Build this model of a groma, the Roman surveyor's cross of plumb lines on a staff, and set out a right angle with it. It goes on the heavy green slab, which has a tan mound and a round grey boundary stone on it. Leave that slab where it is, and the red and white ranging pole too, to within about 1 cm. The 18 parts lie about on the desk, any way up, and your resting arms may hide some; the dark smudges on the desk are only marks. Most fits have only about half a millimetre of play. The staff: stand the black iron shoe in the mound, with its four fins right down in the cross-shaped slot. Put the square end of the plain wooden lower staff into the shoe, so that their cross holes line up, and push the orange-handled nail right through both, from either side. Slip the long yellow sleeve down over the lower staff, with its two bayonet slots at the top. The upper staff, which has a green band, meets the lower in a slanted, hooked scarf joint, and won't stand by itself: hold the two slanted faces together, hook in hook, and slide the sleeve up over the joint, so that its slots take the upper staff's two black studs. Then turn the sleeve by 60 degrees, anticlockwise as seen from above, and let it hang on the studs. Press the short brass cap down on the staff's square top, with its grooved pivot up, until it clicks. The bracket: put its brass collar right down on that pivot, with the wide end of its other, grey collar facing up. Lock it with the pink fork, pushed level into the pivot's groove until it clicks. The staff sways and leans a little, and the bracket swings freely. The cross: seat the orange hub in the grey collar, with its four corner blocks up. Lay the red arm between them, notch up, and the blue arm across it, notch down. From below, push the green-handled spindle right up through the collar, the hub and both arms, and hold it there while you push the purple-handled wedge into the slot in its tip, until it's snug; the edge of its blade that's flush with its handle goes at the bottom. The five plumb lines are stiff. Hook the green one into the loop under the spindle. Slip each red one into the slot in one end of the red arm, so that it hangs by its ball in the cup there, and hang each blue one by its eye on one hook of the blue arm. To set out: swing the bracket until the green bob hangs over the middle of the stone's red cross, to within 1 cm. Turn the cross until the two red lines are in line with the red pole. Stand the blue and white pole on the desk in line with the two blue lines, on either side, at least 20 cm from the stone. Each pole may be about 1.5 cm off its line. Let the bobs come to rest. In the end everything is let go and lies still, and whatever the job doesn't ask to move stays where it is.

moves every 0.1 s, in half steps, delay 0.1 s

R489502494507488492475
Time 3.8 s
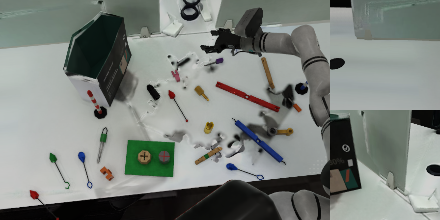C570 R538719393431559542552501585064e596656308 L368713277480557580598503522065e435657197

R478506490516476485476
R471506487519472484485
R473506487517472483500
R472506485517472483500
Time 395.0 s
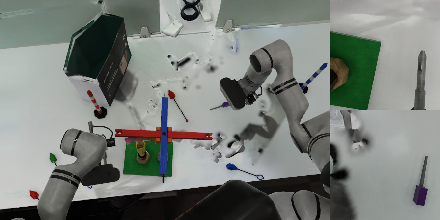C570 R569742351504600509452494588027e589668298 L454737307494596526401499484019e446646236

R504498512484532509500
R503498510492518505500
R500496506
hold
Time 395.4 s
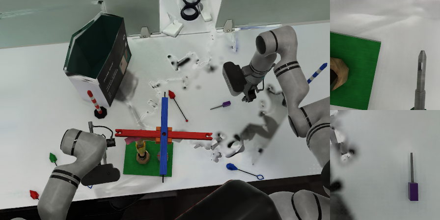C570 R570742353501600499468501595027e586664304 L454737307494596526401499484019e446646236

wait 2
R471508491
R451512483500502500500
R444514479
R463510486
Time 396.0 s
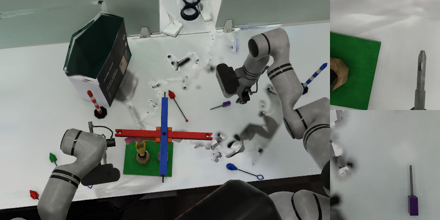C570 R564743351501600499469501595027e583665303 L453737307494596526401499484019e446646236

R478518491
R485524494
R488524493500502500500
R489520496
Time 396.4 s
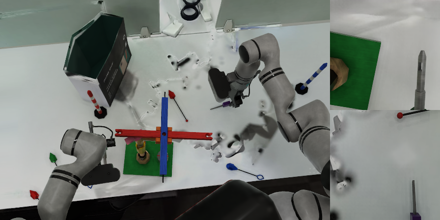C570 R560747349500600499469501595027e580666302 L453737307494596526401499484019e446646236

R493516497
R493514495
R495514496
R497516497
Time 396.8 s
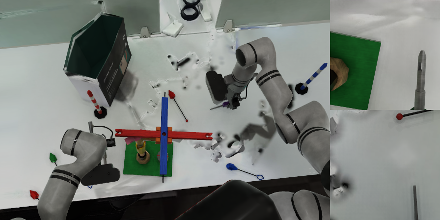C570 R558750349500600500470500595027e579666301 L453737307494596526401499484019e446646236

R499516497
R498510499500498500473
R498504499500498500473
R498500499500500500486
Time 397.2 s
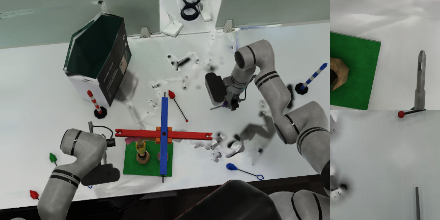C570 R558752349500600500470501595013e579667301 L453737307494596526401499484019e446646236

R500500500500500500490
R501502498500500500490
R499502497500500500490
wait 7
R500460500
R500422500
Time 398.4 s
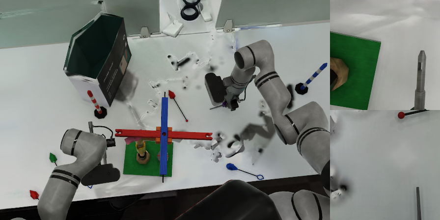C570 R558751348500600499470501595012e579666302 L453737307494596526401499484019e446646236

R499402504498500499490
R497398503496500499490
R485390505494498498490
R482386502491498496490
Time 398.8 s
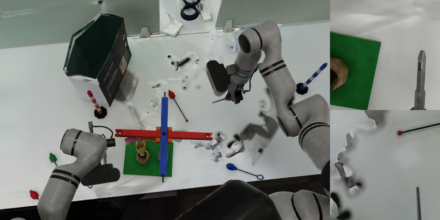C570 R557732347501600496470504595012e579662306 L453737307494596526401499484019e446646236

R480384503491496496490
R480384501491494495490
R479384494492492493490
R476386491491490490490e479406543
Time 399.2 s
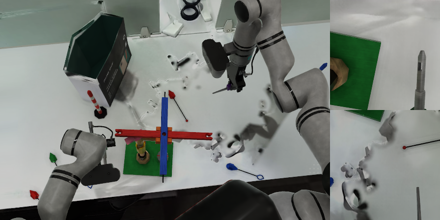C570 R554709346506599489467513593012e573648316 L453737307494596526401499484019e446646236

R474388484491486490490e502382546
R475386482493484491490
R471388474497484492490
R464392465499484491490
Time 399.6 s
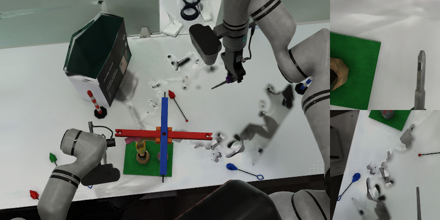C570 R548687341516597483459522588012e570627323 L453737307494596526401499484019e446646236

R460400453500488496490
R454408446502492501490
R456434447506494507490
R457458449508500512490
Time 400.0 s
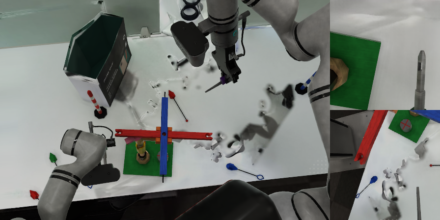C570 R540668331520597484454523586012e567609323 L453737307494596526401499484019e446646236

R462470449508502512490
R475480469505500508490e510472495
R473496469507500511490e518474498
R461506457511506515490
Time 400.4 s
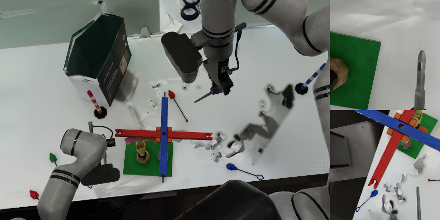C570 R533664322513599489454516588011e568605322 L453737307494596526401499484019e446646236

R459510450511504517490
R472506468507502511490e514482497
R480510475505502508490e514478497
R476510478508504512490
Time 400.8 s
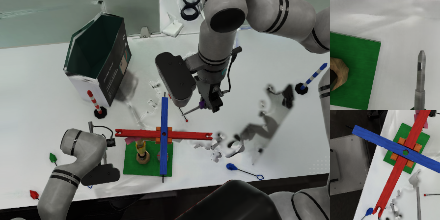C570 R527666313504600495457506590011e571603322 L453737307494596526401499484019e446646236

R479512477507502509490
R485510484506502507490
R486508486504500506490
R487506489502500505490
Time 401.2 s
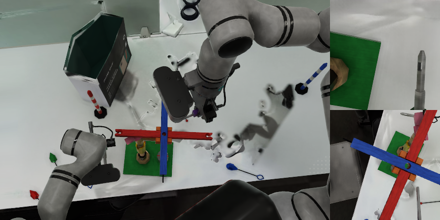C570 R523668310499600500459500591011e572602322 L453737307494596526401499484019e446646236

R489506489502500505490
R489506489502502505490e503492499
R489504489e501492498
R490502492502500505490
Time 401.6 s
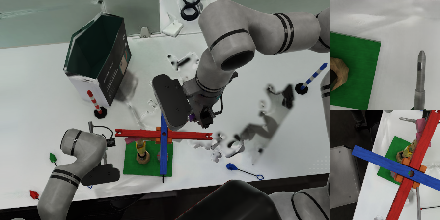C570 R521670307496600501460497592011e572602322 L453737307494596526401499484019e446646236

R491502495
R496500499
hold
hold
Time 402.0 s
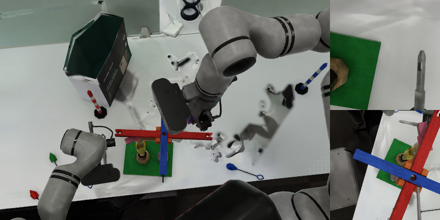C570 R520671306494600502460496592011e572601322 L453737307494596526401499484019e445646235

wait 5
R514476509502500501490 L513496482508490490490
R525456518503498503490 L524492464516480480490
R531448525 L518496451517476479490
R534448524502500501490 L516496453517476479490
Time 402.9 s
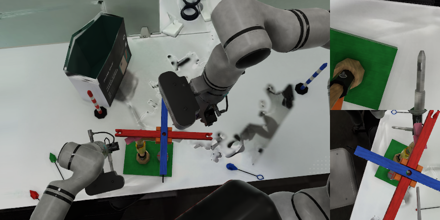C570 R523665308492600503459494591011e576599322 L458736303501594533404510475019e441649227

R520470514 L522494455517476477490
R509492505 L519494456516476476490
L518498458514478475490
L518498460514476473490
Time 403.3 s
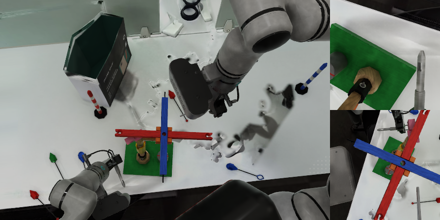C570 R526660310492600504459493591011e580596321 L463734294510589545413530461019e436655208

L515498461513476473490
Re508490497 L514500463513478473490
Re508488497 L513500466511478470490
L513502466510478468490
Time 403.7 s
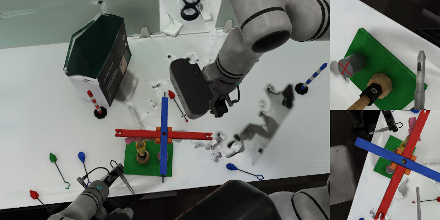C570 R527660310492600504459493591011e580595321 L468734286520581555428550453019e438660191

L511500470508480467490
L511502470506480468490
L511504472504478467490
L513506473504480467490
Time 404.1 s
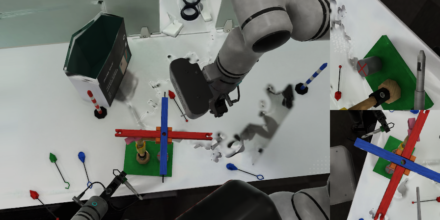C570 R526660310492600504459493591011e580595320 L471733281530571564448568448019e441660178

L512506475503480465490
L511506476501480464490
L514504480501480464490
L519502484501480464490
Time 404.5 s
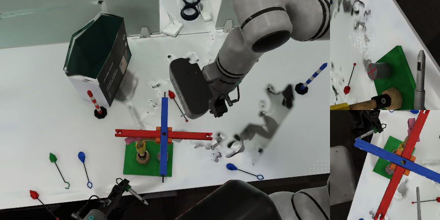C570 R526660310492600504459493591011e580595320 L473734276537563569469578445019e444661171

L523502485497480463490
L523500490497482463490
L522500493499484463490
L524500494497482463490
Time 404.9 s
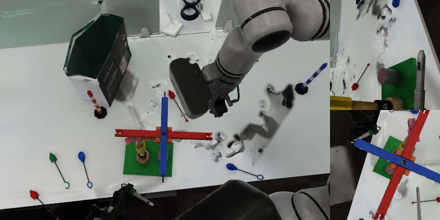C570 R526660310492600504459493591011e580595320 L478734272543552574500582442019e453665167

L527498497496482464490
L526498499496484466490
L526496504494484466490
L528496506495484464490
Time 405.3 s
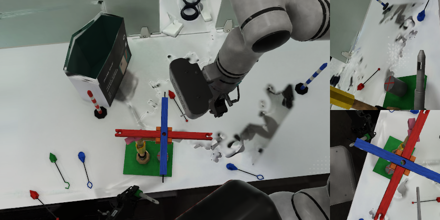C570 R526660310492600504459493591011e580595320 L483734272546543578528576441019e460669167

L528494511494484466490e533518508
L529492513494484466490
L529490520495484468490
L528490523492484465490
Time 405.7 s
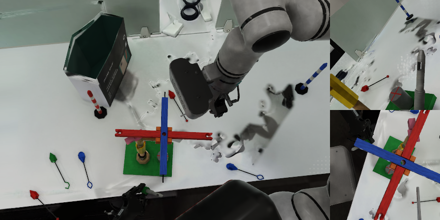C570 R526660310492600504459493591011e580595320 L489733274547535581552563443019e465672168

L529488530491484467490
L528486534493484467490
L527480542495484468490
L523482547493482467490
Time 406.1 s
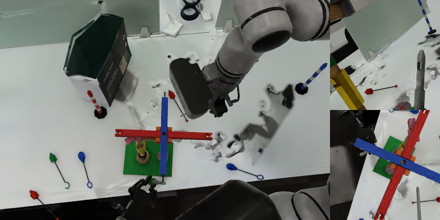C570 R526660310492600504459493591011e580595320 L494730280545528585572544447019e469674170

L520478555493482467490
L520472561493482467490
L513480539498490482490
L509484533499492487490
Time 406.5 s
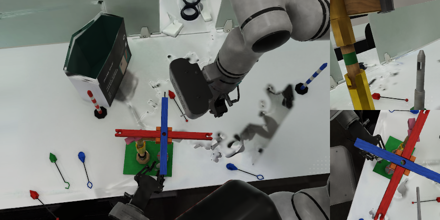C570 R526660310492600504459493591011e580595320 L498726290540524588586524455019e473677174

L507486537496490483490
L511482538497490484490
L509484531499492487490
Re505492498 L507484522499494491490e490500509
